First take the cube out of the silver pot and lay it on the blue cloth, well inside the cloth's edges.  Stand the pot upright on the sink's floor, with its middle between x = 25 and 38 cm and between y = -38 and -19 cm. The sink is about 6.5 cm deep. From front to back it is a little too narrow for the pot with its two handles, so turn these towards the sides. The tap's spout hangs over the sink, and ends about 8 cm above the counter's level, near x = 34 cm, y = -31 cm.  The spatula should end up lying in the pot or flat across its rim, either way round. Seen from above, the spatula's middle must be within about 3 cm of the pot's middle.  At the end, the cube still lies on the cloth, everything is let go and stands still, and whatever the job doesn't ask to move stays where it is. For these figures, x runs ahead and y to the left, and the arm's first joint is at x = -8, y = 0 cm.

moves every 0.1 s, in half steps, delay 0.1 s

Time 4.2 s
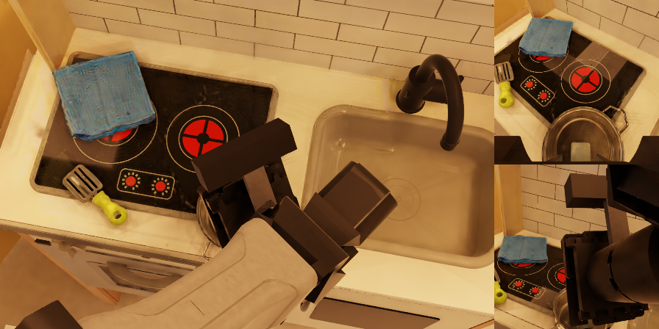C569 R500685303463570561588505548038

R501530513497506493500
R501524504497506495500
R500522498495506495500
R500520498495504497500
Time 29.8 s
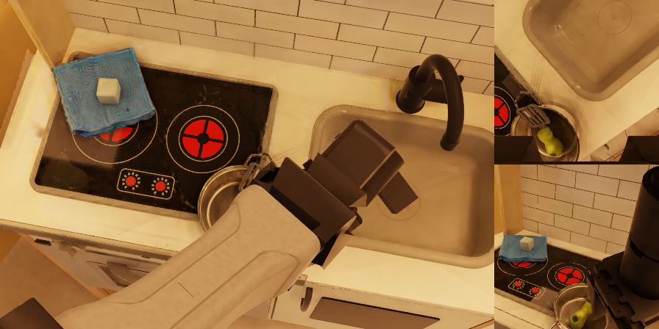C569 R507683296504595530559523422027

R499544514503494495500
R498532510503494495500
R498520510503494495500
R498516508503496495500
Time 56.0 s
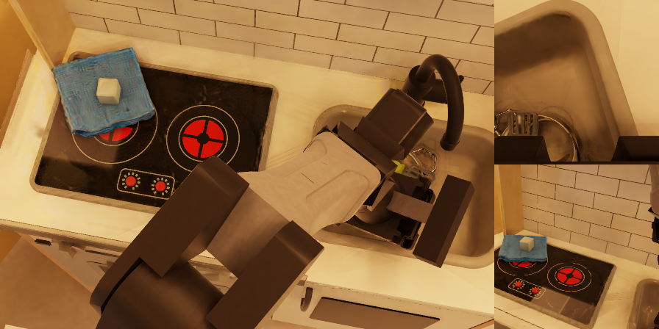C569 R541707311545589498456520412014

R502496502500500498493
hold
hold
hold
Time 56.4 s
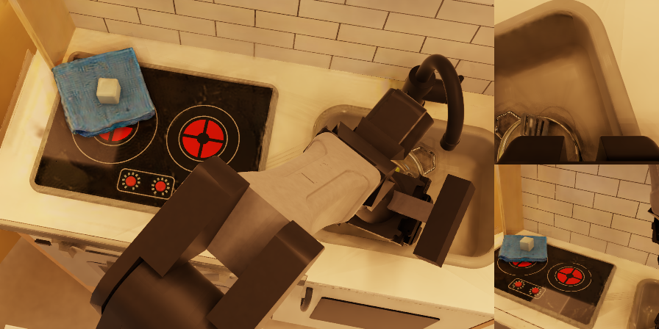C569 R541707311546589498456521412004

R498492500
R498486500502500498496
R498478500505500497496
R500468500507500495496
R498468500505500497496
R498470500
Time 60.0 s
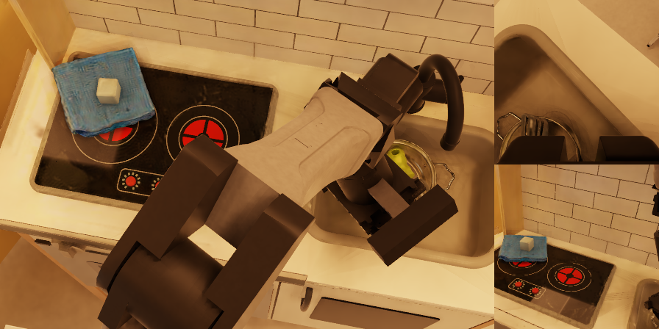C569 R540702313540590479421522443004

R506526499490504498496
R508522502493504496496
R507520504493504494496
R508522502493504494496
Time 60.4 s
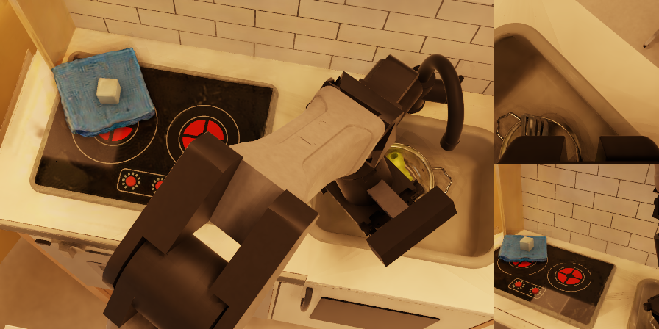C569 R539703313538590478420520444004

R508522502493502496496
R506520501495502497496
R504510501
hold
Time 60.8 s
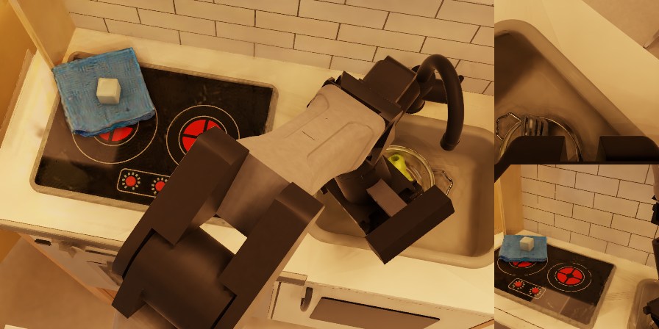C569 R540706313539589475420520444004

hold
hold
hold
hold
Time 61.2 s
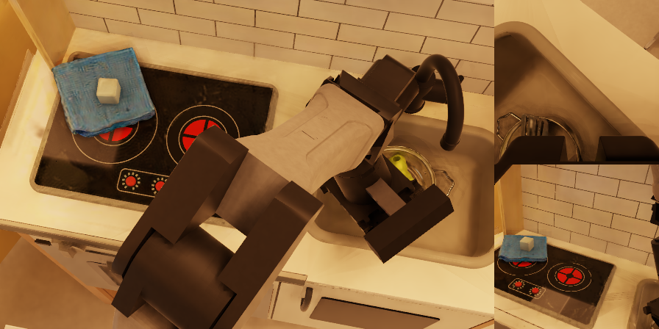C569 R540706313540588475420521444004

R500502500500500500518
R500502500500500500518
R500502500500500500517
hold
hold
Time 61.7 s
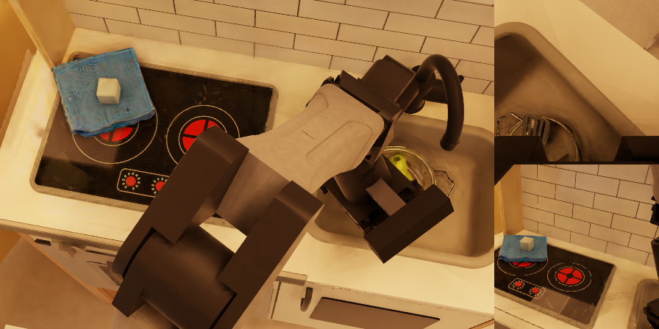C569 R540706313540588474420521444023

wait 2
R497488503
R495476505
R491446506
R485422505
R477392495500500502521
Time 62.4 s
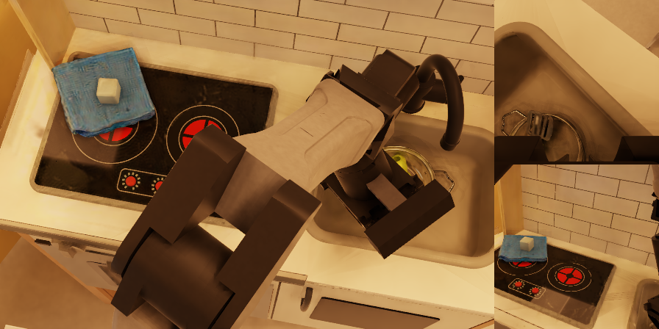C569 R540704314540588474420520444023

R472366486502500500521
R472360478502500498511
R475366474
R480406479
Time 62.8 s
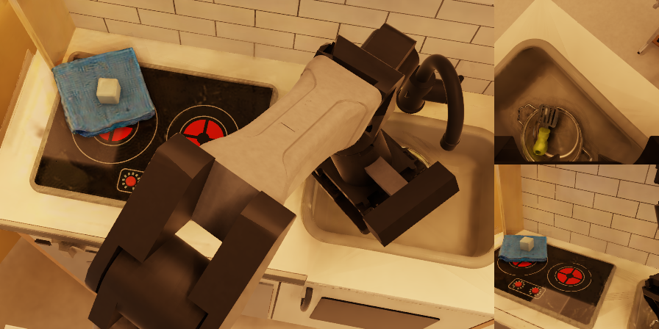C569 R538691313540588474420520444044

R483444482
R487466485
R490472490
R493470492
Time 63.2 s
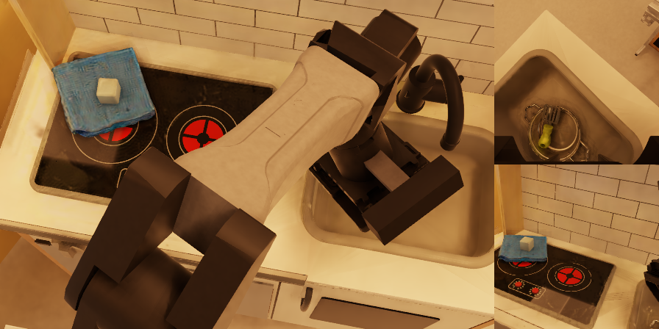C569 R536685312539588474420519444044

R495470495
R495472495
R498474498
R498484500
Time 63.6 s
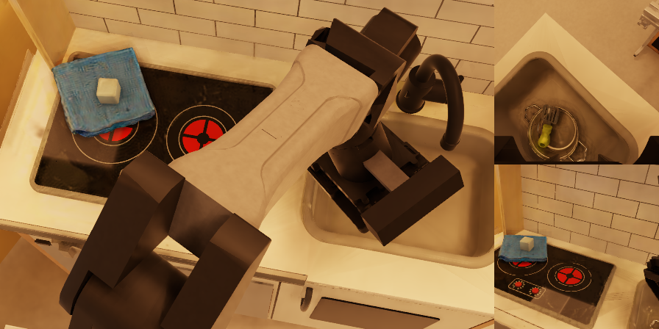C569 R536681311540588475420520444044

hold
R498508498
R498510498
R498510498
R498508498
R498508498
R498508498
R498508498
R498508498
R498508498
R498508498
R498508498
R498508498
R498508498
R500506498
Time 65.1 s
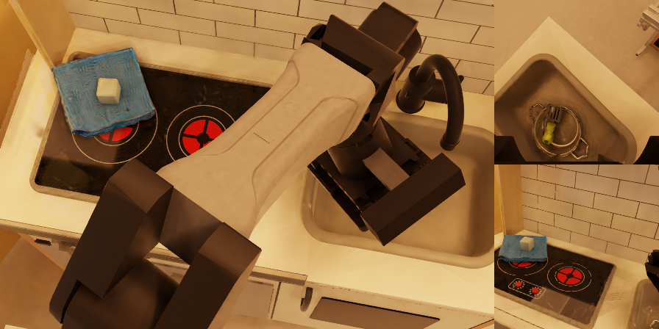C569 R535680311540588475420521444044

R500504500
R502504500
hold
hold
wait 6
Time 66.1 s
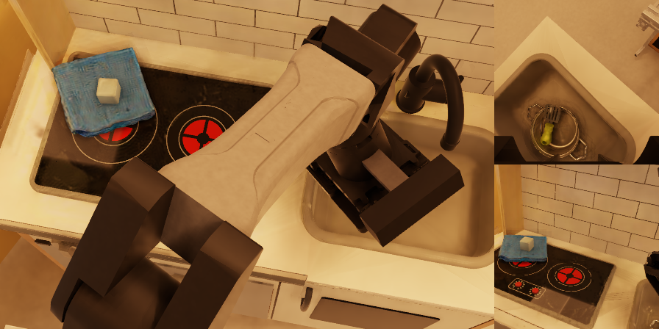C569 R535681311540588474420520444044

hold
hold
hold
hold
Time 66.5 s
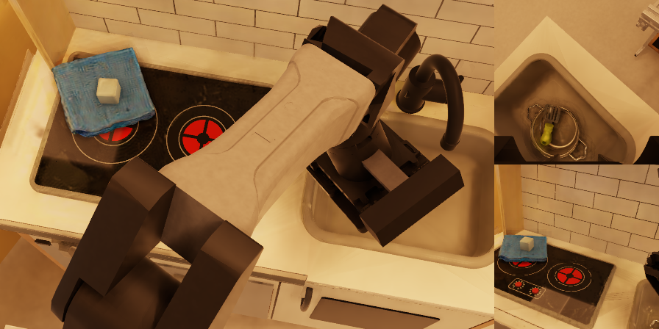C569 R535681311540588474420520444044

done
